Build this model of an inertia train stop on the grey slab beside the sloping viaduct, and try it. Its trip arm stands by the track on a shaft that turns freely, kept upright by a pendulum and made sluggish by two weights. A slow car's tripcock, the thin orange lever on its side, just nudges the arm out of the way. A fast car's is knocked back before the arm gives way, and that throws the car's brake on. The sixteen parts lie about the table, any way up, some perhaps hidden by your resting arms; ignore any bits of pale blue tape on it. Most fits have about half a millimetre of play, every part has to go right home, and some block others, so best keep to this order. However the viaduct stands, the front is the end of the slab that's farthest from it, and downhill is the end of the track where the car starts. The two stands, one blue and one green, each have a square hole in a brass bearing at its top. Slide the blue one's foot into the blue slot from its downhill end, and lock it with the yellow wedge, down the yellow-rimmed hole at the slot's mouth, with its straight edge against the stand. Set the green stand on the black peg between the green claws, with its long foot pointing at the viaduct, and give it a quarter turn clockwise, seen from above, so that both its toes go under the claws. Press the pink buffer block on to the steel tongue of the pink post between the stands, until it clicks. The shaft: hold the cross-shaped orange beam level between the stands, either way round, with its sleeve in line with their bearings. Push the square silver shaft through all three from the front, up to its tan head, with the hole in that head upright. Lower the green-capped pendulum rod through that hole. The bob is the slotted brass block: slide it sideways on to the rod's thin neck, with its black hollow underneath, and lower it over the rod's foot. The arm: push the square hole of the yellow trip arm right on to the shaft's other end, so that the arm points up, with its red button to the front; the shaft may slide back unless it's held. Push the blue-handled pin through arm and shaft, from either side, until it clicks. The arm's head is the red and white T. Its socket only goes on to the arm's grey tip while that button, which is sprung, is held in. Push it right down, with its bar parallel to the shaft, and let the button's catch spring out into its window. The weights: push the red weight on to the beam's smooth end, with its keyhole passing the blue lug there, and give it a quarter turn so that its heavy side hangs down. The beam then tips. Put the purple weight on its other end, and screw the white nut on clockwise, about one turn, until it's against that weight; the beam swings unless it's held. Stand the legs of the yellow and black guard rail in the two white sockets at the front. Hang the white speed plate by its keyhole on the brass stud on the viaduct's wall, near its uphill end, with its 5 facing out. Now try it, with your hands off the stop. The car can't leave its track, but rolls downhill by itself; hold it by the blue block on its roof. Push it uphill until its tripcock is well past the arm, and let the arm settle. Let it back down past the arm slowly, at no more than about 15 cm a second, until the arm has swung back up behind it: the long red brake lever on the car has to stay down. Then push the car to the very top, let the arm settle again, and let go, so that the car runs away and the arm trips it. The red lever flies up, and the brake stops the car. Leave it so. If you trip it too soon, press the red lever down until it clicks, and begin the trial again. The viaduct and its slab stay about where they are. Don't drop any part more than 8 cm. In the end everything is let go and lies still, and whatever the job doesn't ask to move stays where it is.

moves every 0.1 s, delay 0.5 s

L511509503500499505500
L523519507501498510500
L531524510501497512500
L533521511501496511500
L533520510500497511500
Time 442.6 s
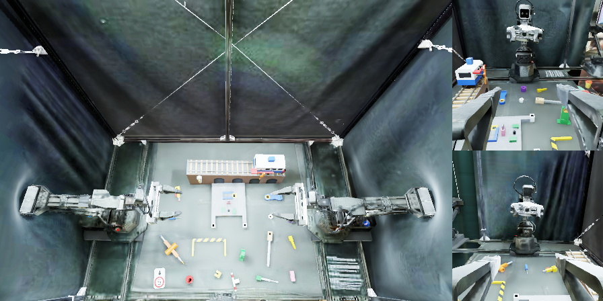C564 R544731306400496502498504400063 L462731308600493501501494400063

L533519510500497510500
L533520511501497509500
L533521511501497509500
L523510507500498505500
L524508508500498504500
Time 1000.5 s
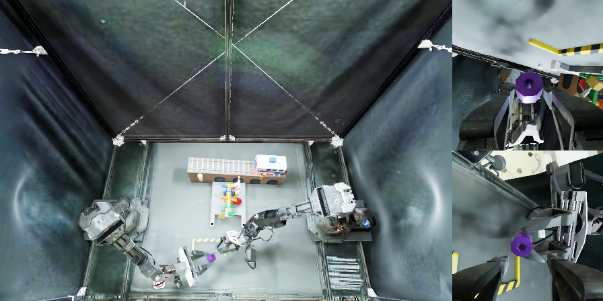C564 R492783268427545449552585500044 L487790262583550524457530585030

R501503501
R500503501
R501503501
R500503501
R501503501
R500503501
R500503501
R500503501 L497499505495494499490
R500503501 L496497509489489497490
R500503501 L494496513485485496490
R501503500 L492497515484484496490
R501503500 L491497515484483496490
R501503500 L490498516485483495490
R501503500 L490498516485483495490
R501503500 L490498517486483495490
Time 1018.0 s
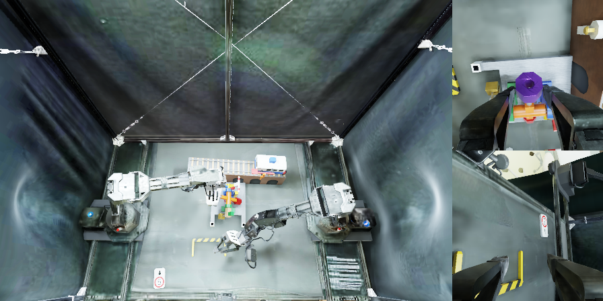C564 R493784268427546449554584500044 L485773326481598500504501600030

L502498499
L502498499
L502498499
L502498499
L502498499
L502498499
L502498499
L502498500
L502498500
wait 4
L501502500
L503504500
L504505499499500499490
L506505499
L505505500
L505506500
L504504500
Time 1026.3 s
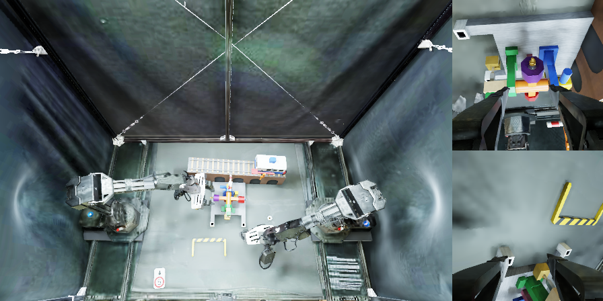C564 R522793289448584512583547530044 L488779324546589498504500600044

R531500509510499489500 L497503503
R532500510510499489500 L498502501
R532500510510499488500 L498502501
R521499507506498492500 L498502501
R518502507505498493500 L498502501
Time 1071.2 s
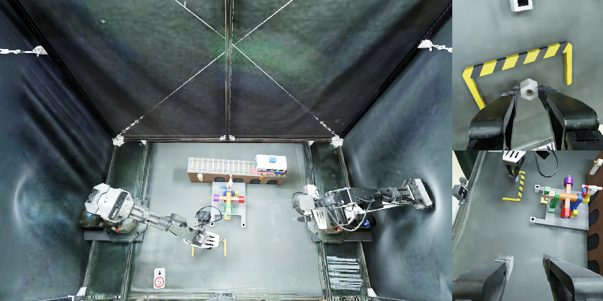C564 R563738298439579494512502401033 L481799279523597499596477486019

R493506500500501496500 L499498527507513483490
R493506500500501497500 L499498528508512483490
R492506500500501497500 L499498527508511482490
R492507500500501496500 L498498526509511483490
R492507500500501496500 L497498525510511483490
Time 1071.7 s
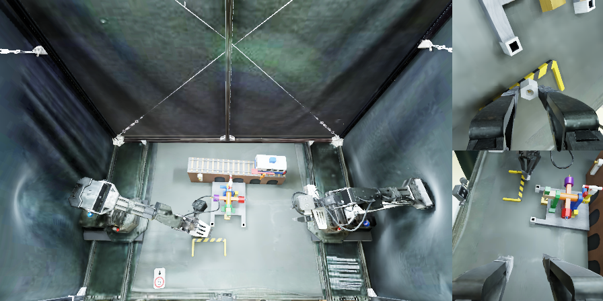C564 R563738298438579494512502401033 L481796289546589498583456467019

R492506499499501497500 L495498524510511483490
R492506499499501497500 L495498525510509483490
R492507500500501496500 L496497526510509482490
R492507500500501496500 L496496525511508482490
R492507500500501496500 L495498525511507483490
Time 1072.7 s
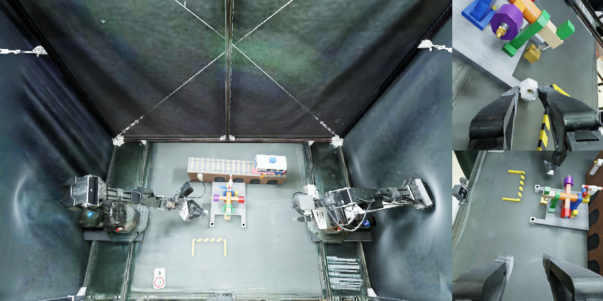C564 R563738298438579494512502401033 L478790312587550496532438428019

R492507500500501496500 L501500513504500490490
R493506500500501496500 L503501510503500492490
R493506500500501496500 L504502509502499494490
R492507500500501496500 L506500510503499494490
R492507500500501497500 L507499511503499494490
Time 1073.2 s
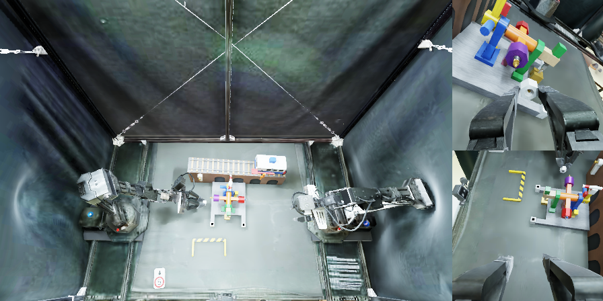C564 R563738298439579494513502401033 L477786322597526497512445417019

R492506500499501497500 L507500512503499494490
R492506500499501497500 L506501510502499495490
R492507500500501496500 L504501507502499497490
R492507501500501496500 L502502505
R493506501500501496500 L502503504
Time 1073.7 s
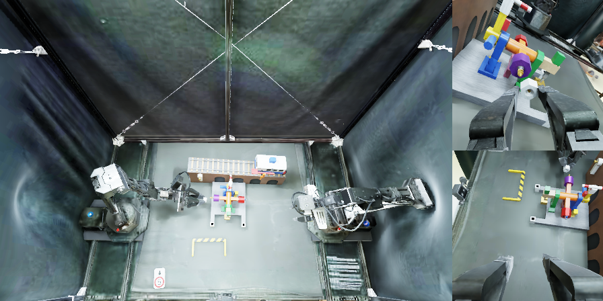C564 R563738298439579494512502401033 L478785325599515497505448415019

R493506500500501496500 L502503504
R492506500500501497500 L502503504
R492506501500501497500 L502503504
R492506500500501497500 L502503504
R492507500500501496500 L502502504
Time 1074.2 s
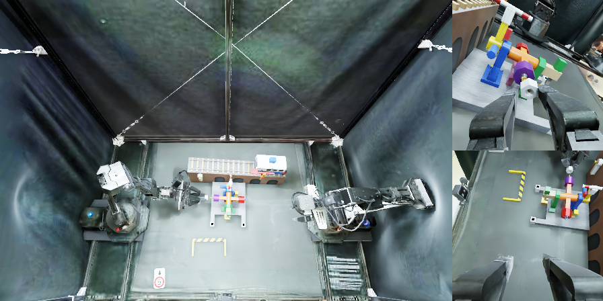C564 R563738298439579494513502401033 L479784327599510497503449414019

R492507500500501496500 L502503504
R492507500499501496500 L502502504
R493506500499501497500 L502503504
R492506500500501497500 L501503504
R492507500500501496500 L502503504
R492507501500501496500 L502503504
R492506500500501497500 L502503504
R492506500500501497500 L502503504
R492507500500501496500 L504504504
R492507500500501496500 L507506505
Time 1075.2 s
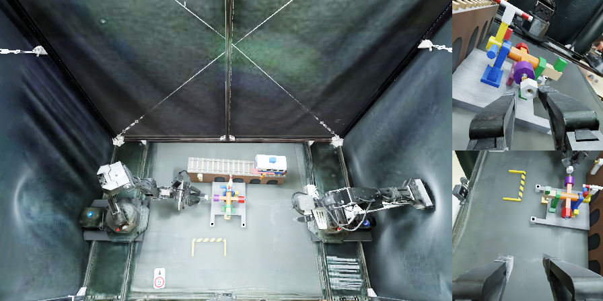C564 R563738298439579494513502401033 L480784327599510497503449414019

R493506500500501496500 L507506505
R493506500499501497500 L505505502
R493507499499501496500 L503503501
R492507500499501496500 L503503501
R492507500500501496500 L502504501
R492506500500501497500 L503503500
R492506501500501497500 L503504501
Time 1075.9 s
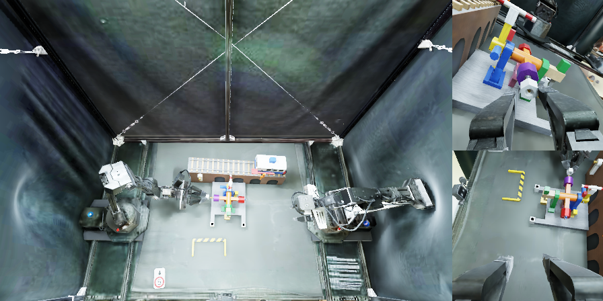C564 R563738298439579494513502401033 L481785328599510498504449414019

R492506500500501497500 L503504501
R492507500500501496500 L502503500
R492507500500501496500 L502503500
R493506500500501496500 L502503500
R492506500500501497500 L502503500
R492506500499501497500 L502503500
R492506499499501497500 L502503500
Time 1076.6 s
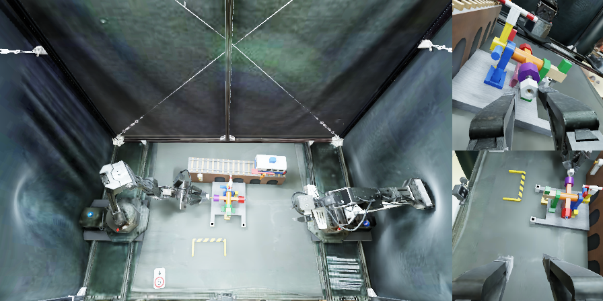C564 R563738298439579494513502401033 L481785328599510498504449414019

R492507499499501496500 L502502500
R492507500500501496500
R492507501500501496500
R493506501500501496500
R493506501500501496500
R492506500500501497500
R492507500500501497500
R492506500500501497500
R492507500500501496500
R492507500500501496500 L500499499
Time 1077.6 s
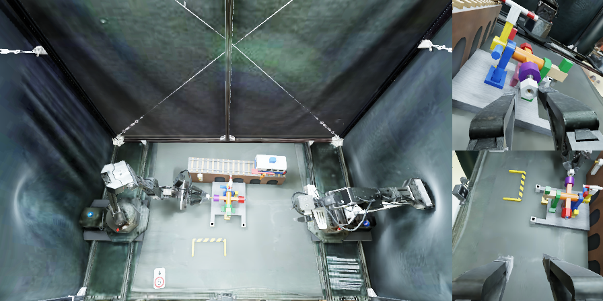C564 R563738298439579493513502401033 L481786328599510498504450414019

R492507500499501496500 L501499497
R493506499499501497500 L500499498
R493506500500501496500
R492507500500501496500
R492507500500501496500
R492506500500501497500
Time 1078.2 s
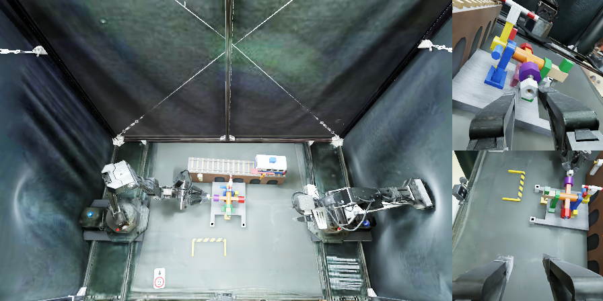C564 R563738298439579494513502401033 L481786328600510499504450414019

R492506500500501497500
R492506500499501497500
R492507499499501496500
R492507499499501496500
R492507500500501496500
R493506501500501496500
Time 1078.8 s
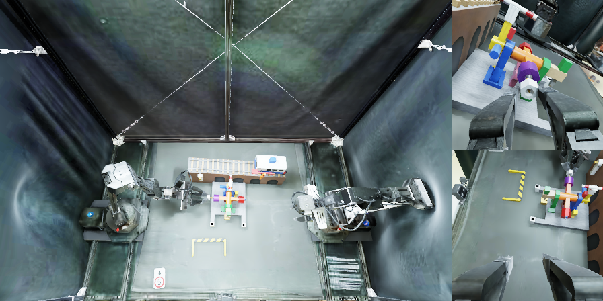C564 R563738298439579494513502401033 L482786327599510498503450414019

R493506501500501497500
R492506500500501497500
R492507500500501496500 L501500499
R492507500500501496500 L502501499
R492506500499501497500 L504501498500501501490
R492506500500501497500 L505500498
R492507500500502496500 L504499498
R492507500500501496500 L504497499
R492507499499501496500 L503498499
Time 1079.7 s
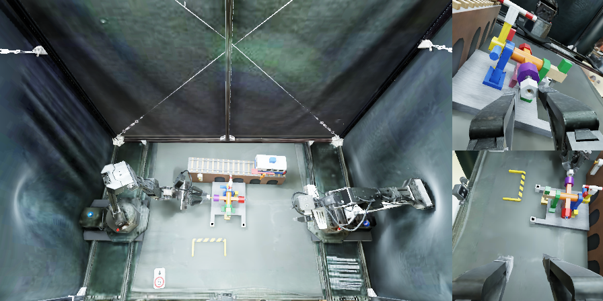C564 R563738298439579494513502401033 L482785328600510499504450413019

R493506499499501496500 L503498499
R493506500500501497500 L503498500
R492506500500501497500 L503498500
R492507500500501496500 L503498500
R492507500500501496500 L503498500
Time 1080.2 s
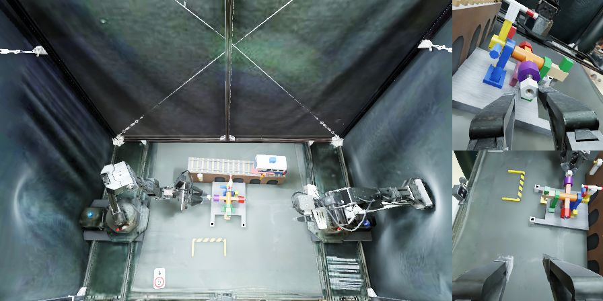C564 R563738298439579494512502401033 L482786327599511498504450413019

R492507500500501496500 L503498500
R492506499499501497500 L503498500
R493506499499501497500 L503498500
R492507500500501496500 L502499500
R492507500500501496500 L502499499
R492507500500501496500
R493506499499501497500
R493506499499501497500
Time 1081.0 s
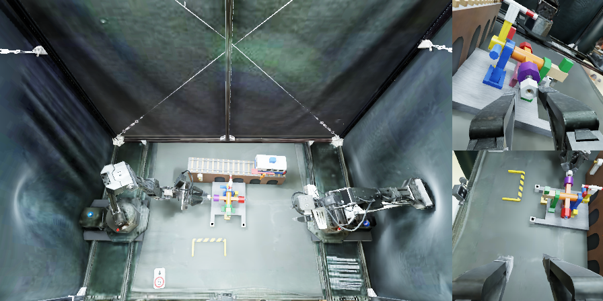C564 R563738298439579494512502401033 L482786327599511498504450413019

R492507500500501496500
R492507500500501496500
R492507500500501496500 L501500501509500500490
R493506500500501497500 L501500501517501500490
R493506499500501496500 L502500500521502499490
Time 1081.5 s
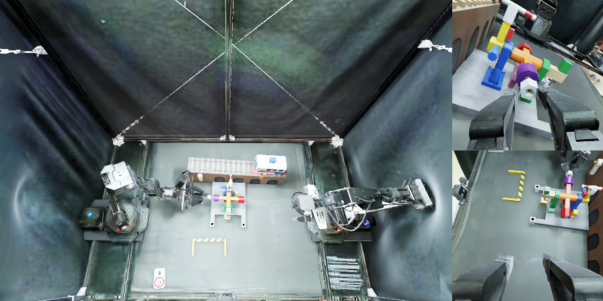C564 R563738298439579494512502401033 L483785327599511498503450413019

R492507499499501496500 L502499501522502498490
R492507499499500496500 L502499502523502498490
R492506499499501497500 L501500501523502499490
R492506501500501497500 L501501502522502499490
R492507501500501496500 L501502501522501500490
R492507501500501496500 L501501501522501499490
R492507501500501496500 L500502501522501499490
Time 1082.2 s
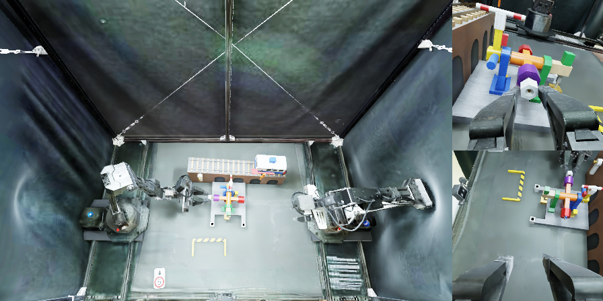C564 R563738298439579494513502401033 L483785327599510498501476403019

R493506500500501496500 L500502501522502500490
R493506500500501496500 L500503502521501500490
R492506501500501497500 L500503501522501500490
R492506501500501497500 L499503501522501500490
R492506500500501497500 L499502501521502499490
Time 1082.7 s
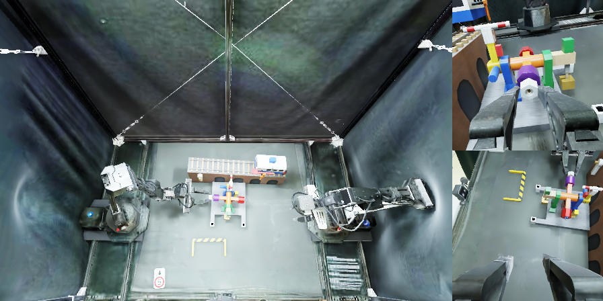C564 R563738298439579493513502401033 L484784327600509498497512401019

R492507500500501496500 L499503501521501500490
R492507500499501496500 L499503501521501500490
R492507500499501496500 L499503501521501500490
R492506501500502497500 L499503502521501500490
R492506501500502497500 L499503502521501499490
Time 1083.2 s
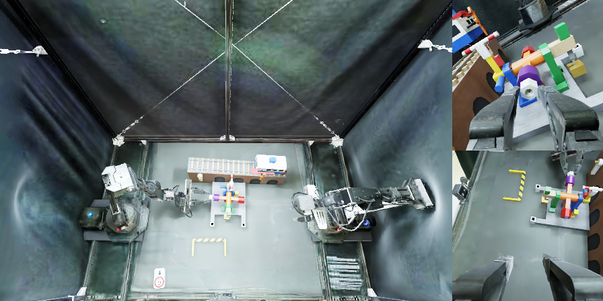C564 R563738298439579494513502401033 L485784327600509498494547412019

R492507500500501496500 L499503501521501500490
R492507499499501496500 L499503501521501500490
R492507499499501496500 L499503501521501500490
R492506499500501497500 L499503501521501500490
R492506500500501497500 L499504501520501500490
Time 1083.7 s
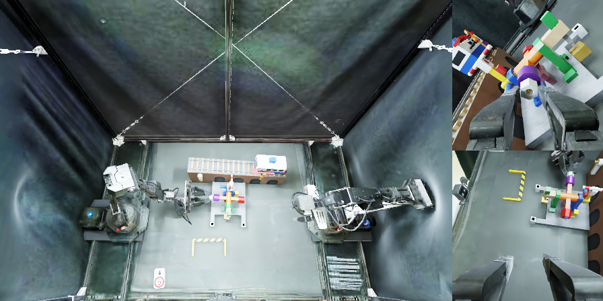C564 R563738298439579494513502401033 L485784327600509498492575435019

R493506499500500496500 L500503501520501499490
R492507499499500496500 L500503502521501499490
R493507499499501496500 L500503502521501500490
R492506500500501497500 L499503501521501500490
R492506500500501497500 L499503501520501500490
